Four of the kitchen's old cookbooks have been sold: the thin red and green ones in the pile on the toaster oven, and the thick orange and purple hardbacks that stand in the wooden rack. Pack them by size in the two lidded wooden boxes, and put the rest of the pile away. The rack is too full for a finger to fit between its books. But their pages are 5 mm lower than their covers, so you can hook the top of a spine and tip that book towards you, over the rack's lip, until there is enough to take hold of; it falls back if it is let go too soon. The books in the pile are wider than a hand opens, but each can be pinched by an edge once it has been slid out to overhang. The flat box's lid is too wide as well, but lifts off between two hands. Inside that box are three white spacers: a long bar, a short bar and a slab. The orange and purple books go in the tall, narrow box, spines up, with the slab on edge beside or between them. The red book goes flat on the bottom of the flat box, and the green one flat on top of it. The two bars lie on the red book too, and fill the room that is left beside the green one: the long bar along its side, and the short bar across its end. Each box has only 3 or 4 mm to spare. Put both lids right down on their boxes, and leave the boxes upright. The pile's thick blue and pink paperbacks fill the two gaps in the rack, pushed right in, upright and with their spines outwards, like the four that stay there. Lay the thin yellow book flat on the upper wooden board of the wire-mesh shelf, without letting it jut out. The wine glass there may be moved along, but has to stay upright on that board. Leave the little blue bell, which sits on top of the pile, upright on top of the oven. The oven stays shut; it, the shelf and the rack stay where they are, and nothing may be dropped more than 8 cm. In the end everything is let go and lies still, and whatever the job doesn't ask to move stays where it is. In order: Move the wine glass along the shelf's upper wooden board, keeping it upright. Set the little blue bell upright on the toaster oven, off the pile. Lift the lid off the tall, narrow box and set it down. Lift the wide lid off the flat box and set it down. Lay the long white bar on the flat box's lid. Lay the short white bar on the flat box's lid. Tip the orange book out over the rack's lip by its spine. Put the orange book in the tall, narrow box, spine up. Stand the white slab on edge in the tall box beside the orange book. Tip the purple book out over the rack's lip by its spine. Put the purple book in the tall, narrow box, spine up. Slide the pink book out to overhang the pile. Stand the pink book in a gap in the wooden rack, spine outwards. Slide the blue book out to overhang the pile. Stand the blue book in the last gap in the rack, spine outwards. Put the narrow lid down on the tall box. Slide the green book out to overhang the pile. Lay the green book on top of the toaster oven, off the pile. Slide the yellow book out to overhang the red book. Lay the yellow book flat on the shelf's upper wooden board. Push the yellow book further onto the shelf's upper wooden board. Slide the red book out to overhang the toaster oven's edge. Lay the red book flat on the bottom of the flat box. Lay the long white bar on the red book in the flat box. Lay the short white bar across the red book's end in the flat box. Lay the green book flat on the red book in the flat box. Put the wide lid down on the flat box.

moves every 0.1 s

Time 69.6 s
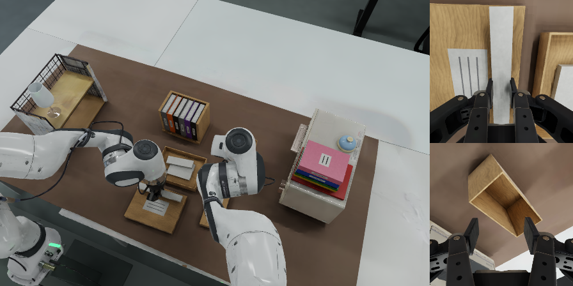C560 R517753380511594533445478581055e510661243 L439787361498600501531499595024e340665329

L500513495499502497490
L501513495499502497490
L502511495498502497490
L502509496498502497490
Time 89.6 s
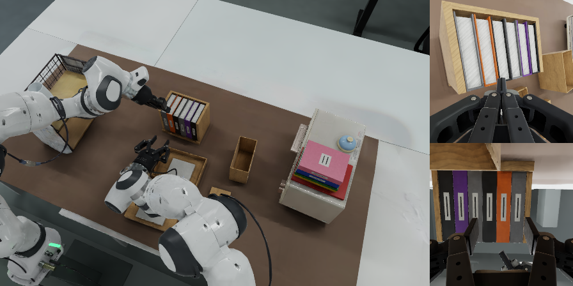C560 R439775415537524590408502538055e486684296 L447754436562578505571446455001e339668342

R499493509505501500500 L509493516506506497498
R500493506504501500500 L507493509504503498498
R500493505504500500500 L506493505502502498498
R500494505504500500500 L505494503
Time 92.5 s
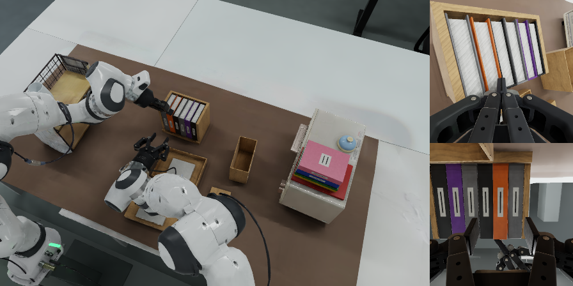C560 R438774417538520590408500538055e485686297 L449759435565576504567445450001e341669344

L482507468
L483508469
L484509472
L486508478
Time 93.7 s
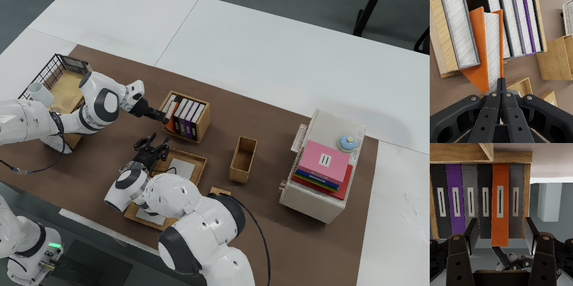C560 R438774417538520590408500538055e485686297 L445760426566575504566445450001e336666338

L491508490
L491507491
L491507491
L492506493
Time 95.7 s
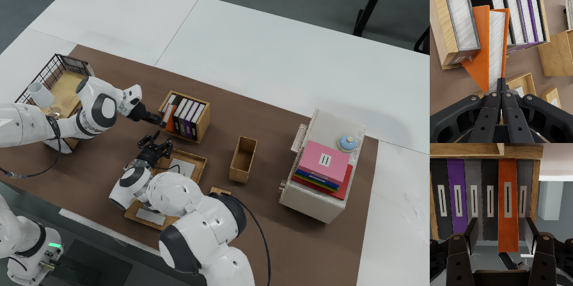C560 R442773420538518591408501539055e486686297 L442762422565576505567446449001e334665336

R501511524500500501500 L500502504
R500511520 L500502504
R499511519 L500502505
R499511518 L500502505
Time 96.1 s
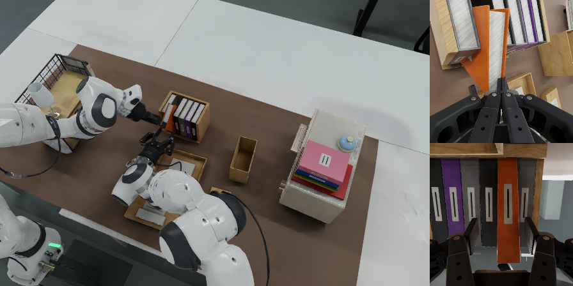C560 R443774424539517591408501539055e486688299 L442762422565576505567446449001e334665336

R499510518 L500502505
R500509518 L500502504
R501509518 L500502504
R501509517 L500502505
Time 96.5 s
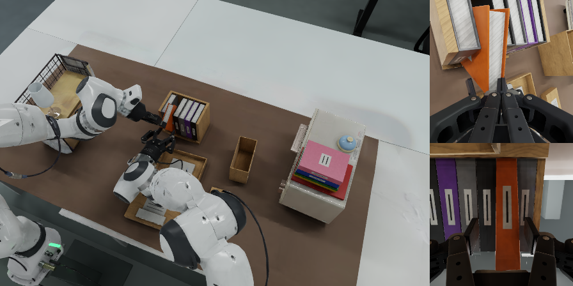C560 R444775426539517591408501539055e486689300 L442762422565576505567446449001e334665336

R500509515 L500502505
R499509512 L500502504
R498508510 L500502504
R497508509 L500502504
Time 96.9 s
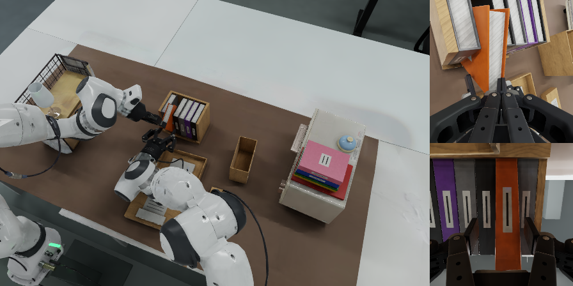C560 R445775428539517591408500539055e486690301 L442762422565576505567446449001e334665336

R497507509 L500502505
R497507509 L500502504
R498507508 L500502504
R499506506 L500502504
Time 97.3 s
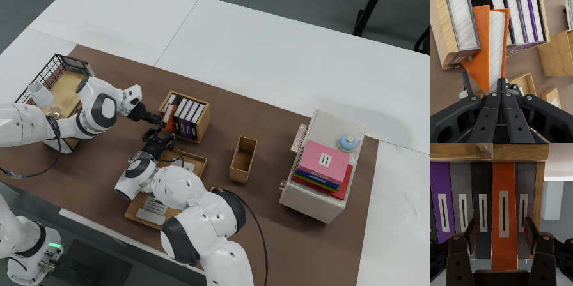C560 R444776429538518591408501539055e486691302 L442762422565576505567446449001e334665336

R499504503 L500502505
L500502504
R499499499 L500502504
R499497498 L500502504
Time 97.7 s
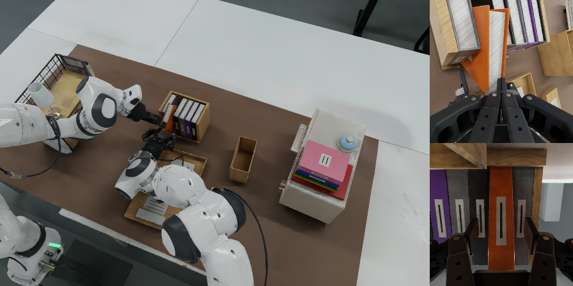C560 R444778430538519590408501539055e486693303 L442762422565576505567446449001e334665336

R500497498 L500502504
R501498498 L500502504
R502498498 L500502504
R502498498 L500502504
R502498498 L500502504
R502498498 L500502504
R502498498 L500502504
R501498498501500500460 L500502504
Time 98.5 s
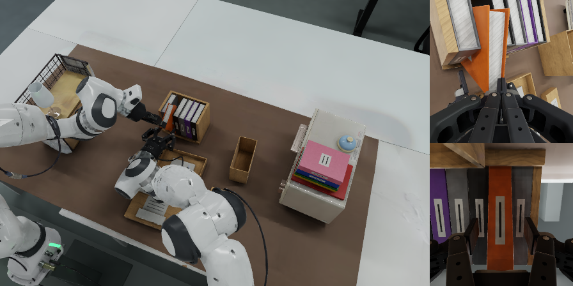C560 R444777430538519591408500539054e486693303 L442762422565576505567446449001e334665336

R501498498501500500460 L500502504
R501498498501500500460 L500502504
R501498498501500500462 L500502504
R501498498501500500473 L501502504
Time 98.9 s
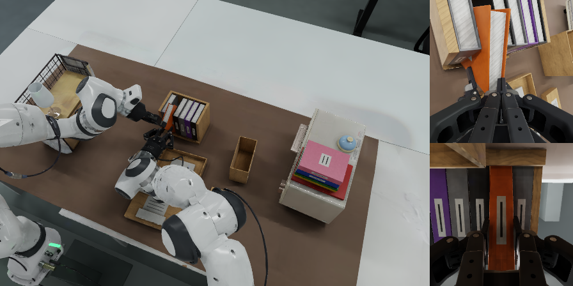C560 R444777430538519591408501539027e486693303 L442762422565576505567446449001e334665336

R501498498501500500473 L501502504
R501498498501500500473 L501502504
R501498498 L501502504
R501498498 L501502504
R501498498 L501502504
R501498498 L501502504
R501498498 L501502504
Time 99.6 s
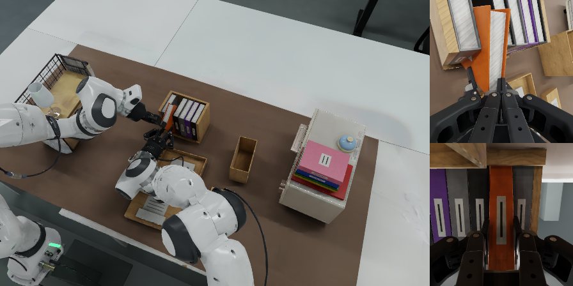C560 R444777430538518591408500538027e486693303 L442762422565576505567446449001e334665336

R501498498 L501502504
R501498498 L501502504
R501498498 L501502504
R501498498 L501502504
R501498498 L501502504
R501498498 L501502504
R501498498 L501502504
R501498498 L501502504
R500498498 L501502504
R501498498 L501502504
R500498498 L501502504
R500498498 L501502504
R500498498 L494489506
R500498498 L488475508
R501498498 L473470517499500502499
R500498498 L460466523498500503499
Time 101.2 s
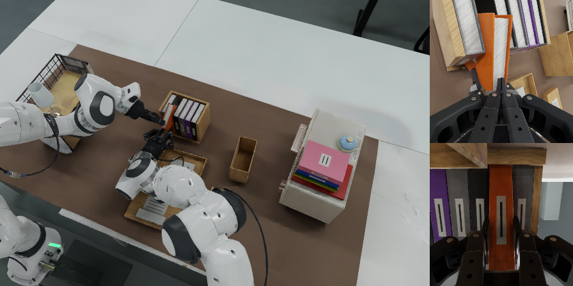C560 R444777430538518591408500538027e486692303 L440760425564577505568447449001e333665336

R500492497 L444468530497499504499
R499486497 L435472532496498505499
R497472493 L437472528495499505499
R495459490 L440471525494499505499
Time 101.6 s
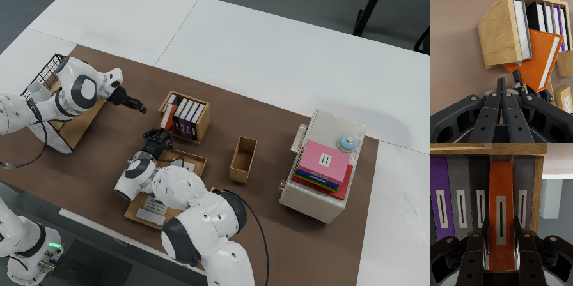C560 R444773428537517591408500538027e486689301 L419757438559580505572450451001e328664337

R492446482 L451471520495500504499
R489438476 L459472516495500504499
R487434472 L471475510496500503499
R486433470 L479477505497500503499
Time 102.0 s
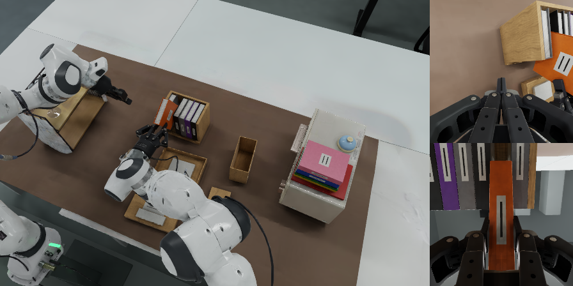C560 R441756421538516591408498539027e488680291 L405754446557582504574451453001e326664338

R492440469498500503490 L488480501497500502499
R497446469499501507490 L493482498497500502499
R512462469501503517490 L498483496498500502499
R523474469504504525490 L500484495
